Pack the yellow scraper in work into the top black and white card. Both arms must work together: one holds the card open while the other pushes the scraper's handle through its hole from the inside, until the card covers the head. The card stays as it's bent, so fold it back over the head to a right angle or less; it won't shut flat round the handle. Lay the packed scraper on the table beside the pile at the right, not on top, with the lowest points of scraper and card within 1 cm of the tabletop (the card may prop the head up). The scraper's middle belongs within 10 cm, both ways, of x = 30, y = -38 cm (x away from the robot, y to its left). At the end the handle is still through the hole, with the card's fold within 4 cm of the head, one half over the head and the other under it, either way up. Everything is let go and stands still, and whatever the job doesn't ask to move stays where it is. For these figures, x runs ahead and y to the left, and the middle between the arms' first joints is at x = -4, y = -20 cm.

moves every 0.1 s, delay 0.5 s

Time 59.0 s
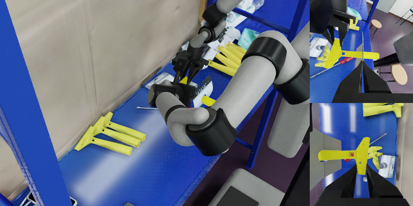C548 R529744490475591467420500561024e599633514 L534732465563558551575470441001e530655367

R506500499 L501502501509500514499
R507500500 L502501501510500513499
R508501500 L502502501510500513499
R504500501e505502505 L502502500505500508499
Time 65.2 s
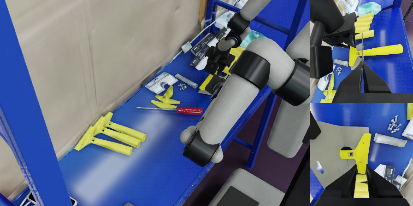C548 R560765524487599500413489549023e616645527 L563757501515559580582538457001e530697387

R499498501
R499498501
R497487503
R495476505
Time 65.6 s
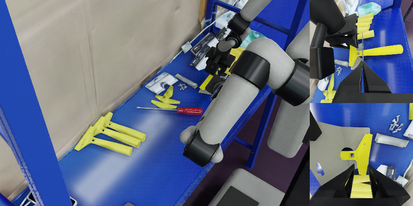C548 R560766524488599500413489549036e616645527 L563757501515558580582538457001e530697387

R490467513500500499500
R487465522500500497500
R488474518
R485474521500500499507 L498500501497500495499e502503497
R487474523499500496507 L496499502495500490499e500502497
R485472527500501496500 L496498502494500489499
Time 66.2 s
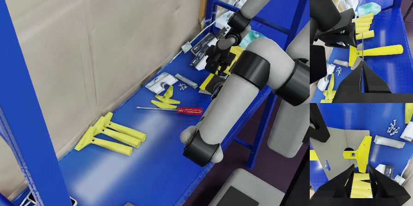C548 R560761523489599499413491548036e616642527 L563757501515558580582538457001e530697387

R482470526500500497500 L496498501494500489499
R484471524499499496500 L494498502494500488499
R484472522500499497500 L493499502494499489499
R483472523500499497508 L491498503495499490499
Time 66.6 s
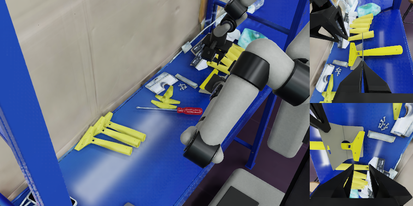C548 R558752530496600497412498548041e618636525 L563756502518560578583533455001e530697387

R485474520499499497508 L493497504495500491499
R486476519500499497500 L492497504496500492499
R489481514 L494496505497500494499
R491488507 L492497506495499491499
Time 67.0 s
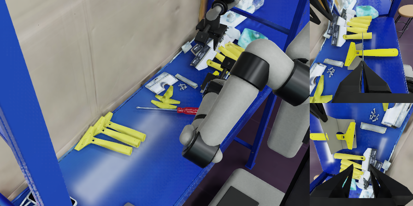C548 R553742540503600495413505549042e617633523 L562757502529562572587514453001e530697387

R494493502 L491497507493499486499
R496495501 L489499507492499484499
R496495501 L490500507492500484499
R496496501 L491500507493500486499
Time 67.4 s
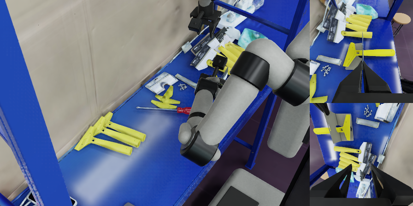C548 R550734547508599494413510548050e614632522 L560757502538564567588498453001e529697388

R497497501 L492500506494499488499e501507511
L493500505495499490499e501507509
L494501505495499490499
L497501504494500489499
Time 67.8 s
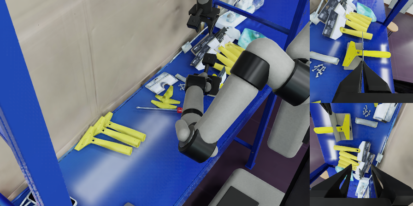C548 R549733548508599494413510548050e614632522 L557758503551561561585474454001e528698391

L495500505494500489499
L496500504497500494499
L497499503
L498498502
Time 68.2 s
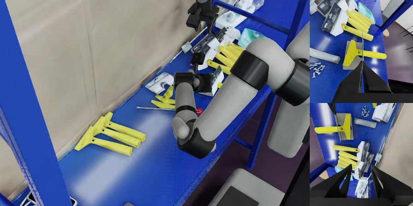C548 R548732548508600494413509548050e614632522 L554759504562556555579454459001e528700396

L498499502
L498499502
L498499502
L498498502
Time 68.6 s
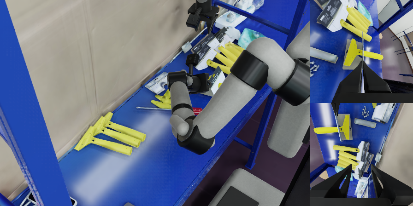C548 R548732548508600495413509548050e614632522 L554759505568552552573444461001e528701399

L498499501
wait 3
L500500500500500500517
L500500500500500500517
L500500500500500500513
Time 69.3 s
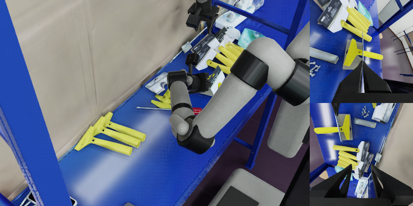C548 R548732548508600495413509548050e614632522 L553759505568553552573444461001e528701399

hold
hold
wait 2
L492493494
L484486488
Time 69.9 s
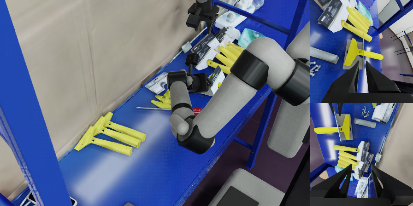C548 R548732548508600495413509548050e614632522 L553759505567553552573444461017e527700398

L478474484500500501512
L478464484500500501512
L481456484500501500518
L480455483500501500512
L488473488500500500507
L496491494e500498494
L502502497e502506498
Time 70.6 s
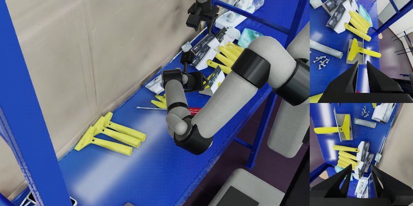C548 R548732548508600495413509548050e614632522 L546750501567553553574445462028e525694394

L505503498
L502501498
hold
hold
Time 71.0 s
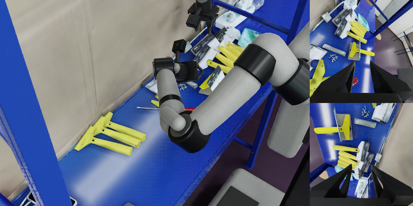C548 R548732548508600495413509548050e614632522 L540737497566553553575446462039e522686390

hold
hold
hold
hold
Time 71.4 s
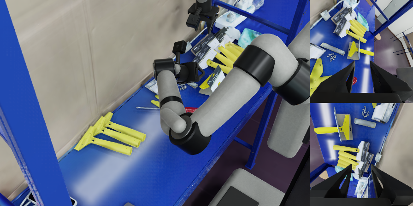C548 R548732548508600495413509548050e614632522 L541738497567553553574445462039e523687389

hold
hold
hold
hold
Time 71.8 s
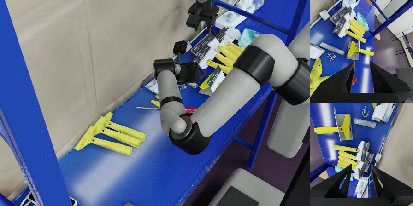C548 R548732548508600495413509548050e614632522 L541738497567553553574445462039e523687389

hold
hold
hold
hold
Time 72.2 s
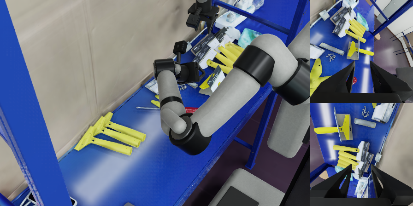C548 R548732548508600495413509548050e614632522 L541738497567552553574445462039e523687389

hold
hold
hold
hold
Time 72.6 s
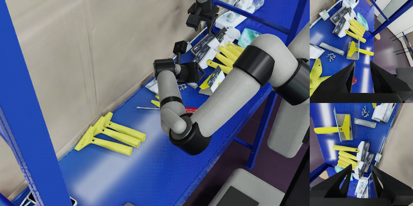C548 R548732548508600495413509548050e614632522 L541738497567552553574445462039e523687389

done
